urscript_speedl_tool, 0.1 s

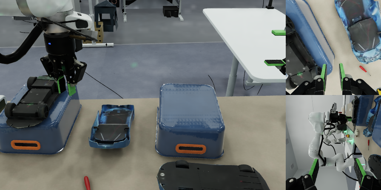R 322 267 668, -100 0 -2, 0 100 -1, 76. L -213 396 688, -1 100 -2, 90 0 -43, 30. Camera 571, 0 52 86, 100 0 0

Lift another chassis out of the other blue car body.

speedl(in_tool([0.000, 0.000, 0.000, 0.00, 0.00, 0.00]), a=5) # right
rq_move(37) # right
speedl(in_tool([-0.015, 0.064, 0.010, 0.04, -0.02, 0.39]), a=5) # left
rq_move(169) # left
